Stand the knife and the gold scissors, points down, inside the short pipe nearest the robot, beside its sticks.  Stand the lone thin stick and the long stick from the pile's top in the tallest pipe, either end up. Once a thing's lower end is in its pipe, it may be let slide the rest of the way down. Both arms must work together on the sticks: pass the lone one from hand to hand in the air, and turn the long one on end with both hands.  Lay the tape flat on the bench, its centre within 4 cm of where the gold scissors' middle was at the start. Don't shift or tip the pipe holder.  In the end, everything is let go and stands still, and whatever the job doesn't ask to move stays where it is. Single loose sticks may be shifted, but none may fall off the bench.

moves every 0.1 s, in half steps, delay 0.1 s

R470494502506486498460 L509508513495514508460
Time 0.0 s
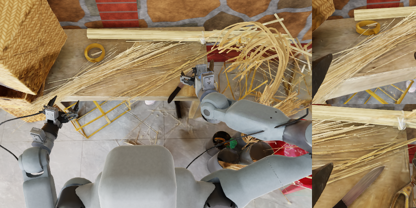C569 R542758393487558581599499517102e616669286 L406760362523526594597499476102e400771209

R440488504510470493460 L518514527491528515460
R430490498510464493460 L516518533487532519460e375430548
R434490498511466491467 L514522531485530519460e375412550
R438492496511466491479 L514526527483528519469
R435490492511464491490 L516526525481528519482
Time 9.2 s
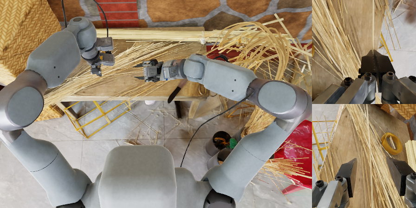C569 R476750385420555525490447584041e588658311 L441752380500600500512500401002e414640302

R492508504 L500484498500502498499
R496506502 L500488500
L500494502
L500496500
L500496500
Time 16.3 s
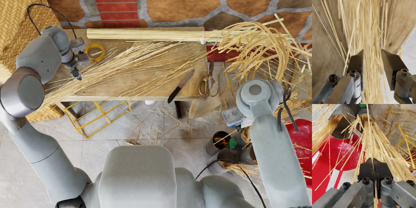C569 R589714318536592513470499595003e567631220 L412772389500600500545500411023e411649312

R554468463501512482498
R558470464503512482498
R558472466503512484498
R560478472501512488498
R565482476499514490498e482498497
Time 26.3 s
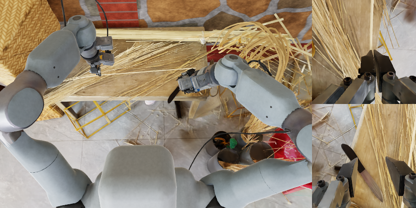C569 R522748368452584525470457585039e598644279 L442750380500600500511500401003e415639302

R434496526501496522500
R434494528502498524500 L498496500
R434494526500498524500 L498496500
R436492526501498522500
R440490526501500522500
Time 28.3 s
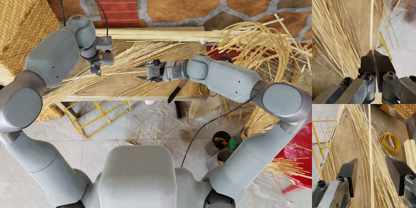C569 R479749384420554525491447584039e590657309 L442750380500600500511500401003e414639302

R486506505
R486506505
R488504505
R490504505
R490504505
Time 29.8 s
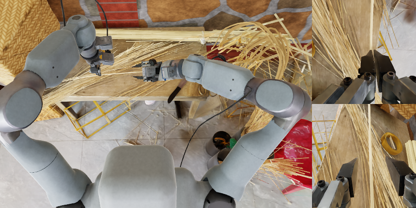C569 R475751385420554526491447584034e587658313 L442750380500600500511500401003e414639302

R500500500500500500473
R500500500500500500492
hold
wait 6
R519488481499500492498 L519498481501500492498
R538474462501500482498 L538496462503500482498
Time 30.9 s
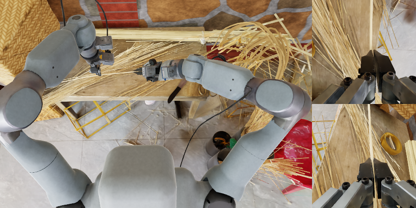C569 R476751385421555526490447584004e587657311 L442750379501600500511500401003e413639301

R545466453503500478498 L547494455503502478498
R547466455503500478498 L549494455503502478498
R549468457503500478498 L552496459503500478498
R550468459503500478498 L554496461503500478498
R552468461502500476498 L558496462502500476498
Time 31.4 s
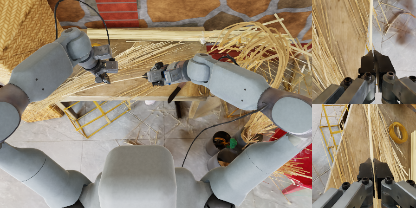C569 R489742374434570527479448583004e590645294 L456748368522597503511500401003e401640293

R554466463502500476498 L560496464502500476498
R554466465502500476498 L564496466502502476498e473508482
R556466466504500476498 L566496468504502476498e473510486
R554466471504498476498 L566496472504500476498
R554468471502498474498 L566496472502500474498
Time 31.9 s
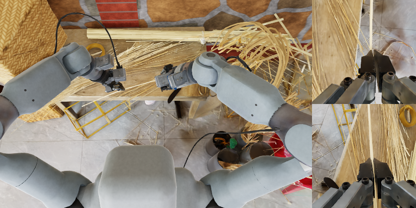C569 R502734367450581529469451582004e590638279 L470747361542591505511500401003e393642289

R555470475502500474498 L569498476502500474498
R555470475502500476498 L569498478502500476498
R553472477502500476498 L569496478502500476498
R553472479502500476498 L569496480502502476498
R553472479502500476498 L571496481502502476498
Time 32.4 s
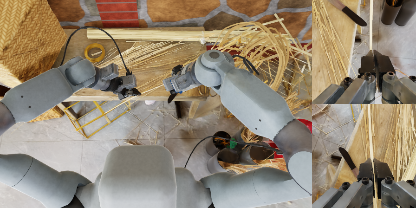C569 R515726361469590531458458580004e587632266 L488746356561579507512500401003e387648289

R553472481502500476498 L571494483502500476498e482534525
R551472481502500476498 L571494483503500478498e484536527
R551474483502500476498 L571494483503500478498
R549474483503500478498 L571492485502500476498
R549474483503500478498 L571492485500500476498
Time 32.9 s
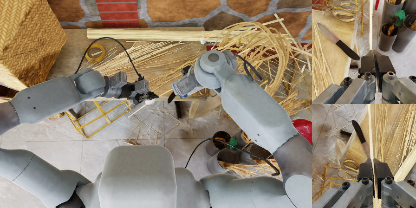C569 R529719356489594534450466579004e582629256 L506745352576564509512501401003e384655296

R549474483503500478498 L571490485501500478498
R549476483503500478498 L571490485503500478498
R547476483501500478498 L571488485503500478498
R547478483501500478498 L571488485501500480498
R547476485503500480498 L571486487501500480498
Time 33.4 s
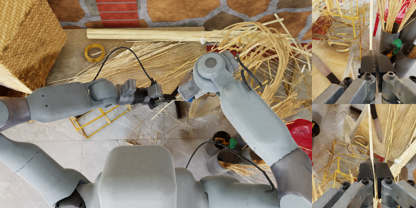C569 R541712353508593536443474578004e578627248 L524742349588547511512501401003e387661306

R547476483501500480498e470492466 L571486485503502478498e523538551
R545480483501500480498e466492466 L571486485503502478498e525542551
R545478485501500478498 L571484487501500478498
R543480485501500480498 L565484490501500482498
R539480486501500484498 L560484490501500484498
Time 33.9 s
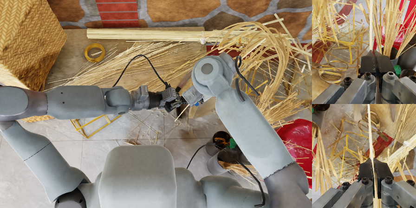C569 R553705350525589538439484578004e572626240 L542738346595529512512500401003e394669318

R535482486501500486498 L554484493503500484498
R531486488501500486498 L552484493503500484498
R527488488501500486498 L546486495501500486498
R525488488499500488498 L542486493501500488498
R523490491499500490498 L538486496501500490498
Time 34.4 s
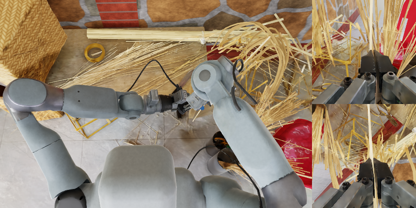C569 R561701347537584540438491578004e569626236 L554735344598516513513500401003e403674326

R521492491499500490498e485500483 L536488496501500490498e521528521
R517492491499500492498e483500483 L532488498501500490498e517530519
R517492491499500492498 L530488496499500490498
R516494493502500494498 L526488498501500492498
R514496493500500494498 L524490498502500494498
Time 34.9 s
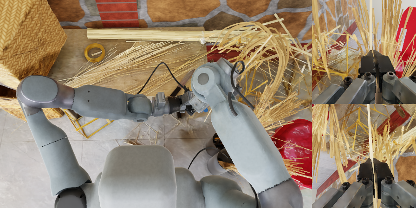C569 R566697346543581540437495578004e567626233 L562732343599508512513500401003e409680331

R514496493500500494498 L522490499500500494498
R514496493500500494498 L522490499500500494498e505534514
R512496493 L520490499502500494498e501538512
R510496493500500496498 L516490499500500494498
R506498496 L510492501
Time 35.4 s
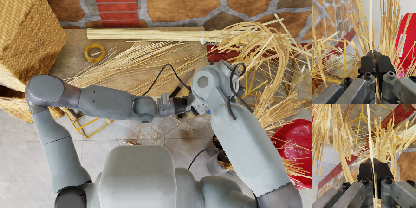C569 R569696345547578541437498578004e566626231 L567731342599504512512500401003e411686334

R506500496500500496498 L510492501500500496498
R508500496 L512492501e502524508
R508498496498500496498 L514492501502498496498e502530508
R506498496 L512492499502498494498
R504500496 L506494500
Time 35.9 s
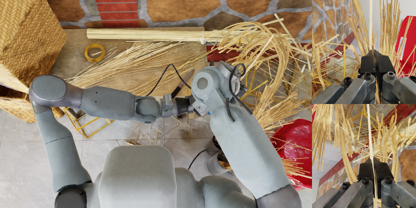C569 R571695345549577541437499578004e565626230 L570730342599501512512500401003e412690335

R502502496 L504496502
R502502498 L502496504
R502502498 L502496504
R502502498 L502496502
R502502498 L502496502
L500496502
L500496502
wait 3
L500498502500500500538
L500498502500500500538
L500502500500500500529
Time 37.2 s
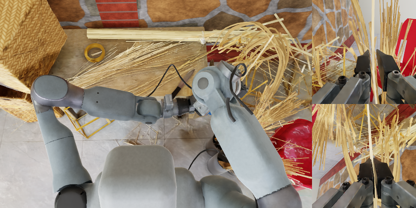C569 R572695344550577540437500578004e565626230 L570728342599499513513500401020e413691336

L498508496498502502511
L500508496
L500506498
hold
hold
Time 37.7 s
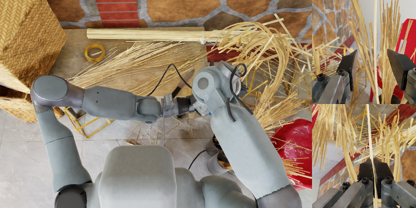C569 R572695344550577540437500578004e565626230 L570728342599500512512500401039e412690335

L472502496
L443500492
L430502496500498502500
L432504498
R519502477498506504498 L441514518498494504500e442506472
R539504455497514508498 L450520537497490508500e452506475
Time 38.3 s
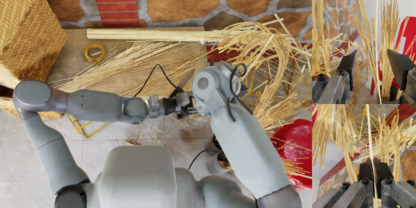C569 R572695343549577540438500578004e566627229 L556730343599501514514500401039e400689330

R549506445495518512498 L459522545497488510500
R547508443495518514498e495516456 L463522550497488510500
R545506443495516514498e485516451 L463524552497488508500
R548502441497518512498 L459522557497488508500
R546500439497520512498 L459524555497486510500
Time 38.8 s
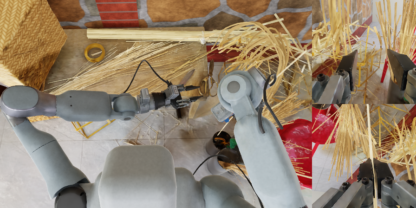C569 R583696330545584529450497586004e567631220 L546736355596510524524498403039e392689325

R544500441497518512498e483516457 L459520555497486510500
R547494445499518508498e466510462 L457522553495488510500
R551486447500522504498 L453522555497488508500
R551480449498524500498 L453520553497486508500
R551474455498524496498 L453522551495486508500
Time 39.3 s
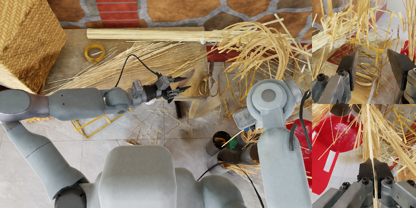C569 R595695316543588520466495594004e563634212 L535743368592520534536497407039e386687321

R554466463499526490498e448488499 L453518549495486508500
R558462468501528486498e440484506 L451520549495486508500
R563468476501524486498 L449518547497488508500
R567478482499522490498 L447518549497488508500
R569490488498518494498 L447518547495486508500
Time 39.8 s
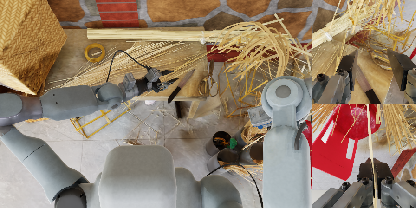C569 R609687308554584509487497599004e556632213 L522748380585529543547496412039e382686317

R570498494498516496498 L447516545495486508500
R568510496500514500498 L445516546495488508500e481506483
R566518496500512500498e504486532 L443516546494488506500e481508483
R550540495498510500498e498488526 L445512544494486506500
R536556492496508498498 L444516540494486506500
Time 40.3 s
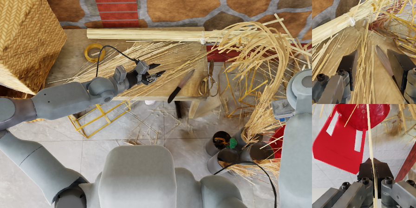C569 R626689307557582502499498600004e558629219 L508753392577538551557494418039e378686312

R513570491 L442512540496486506500
R498576492 L438516540494486506500
R492574493 L438512538494488506500
R493572490 L438512538494488506500
R493566490 L438512538494486506500
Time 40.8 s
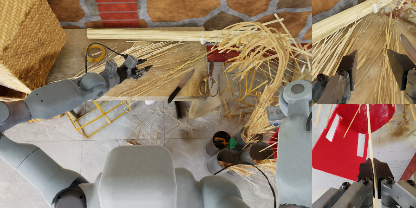C569 R629705307558582500502498600004e560628221 L493758401569545557566494425039e375686309

R494562492e528506500 L438512536494486506500
R494554494e532508500 L434512534494486506500
R492550495 L434510534494486506500
R494542494 L434510532494486506500
R494542494 L434508532494486504500
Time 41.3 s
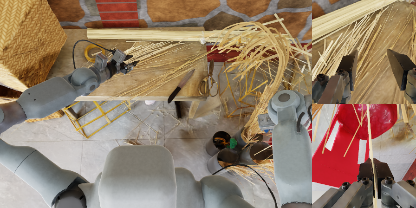C569 R628718306558582500502499600004e565629222 L478761409559553561575494434039e372685305

R496540494 L432510530494486504500e487508485
R496536494e528508502 L432508530494486506500
R496532494e530508500 L434506528494486504500
R494530496 L434504528496486504500
R498524496 L430508526496486504500
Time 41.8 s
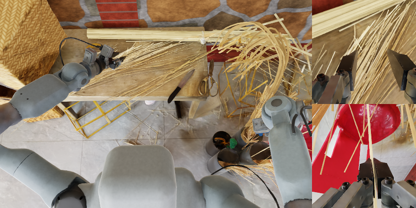C569 R627727305557582500502499600004e570630224 L461764416549559565582494443039e370686302

R498524496 L431508524494486504500
R498522496 L429506524494486504500
R498522496 L430502526496486504500
R498520496e518506503 L431502524496486504500
R498518496e518506501 L435502520496488504500
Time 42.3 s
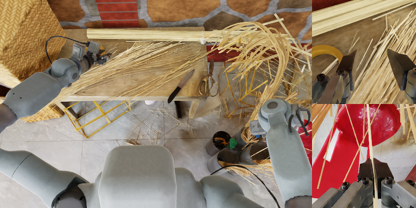C569 R626732305558582500502499600004e572630225 L444767421538564567589495454039e368686300

R496516496 L441502518496490504500
R498514496 L445502517496490504500
R498514496 L451500517496490502500
R500514496 L455500515498490502500
R500508496 L457500513498492502500
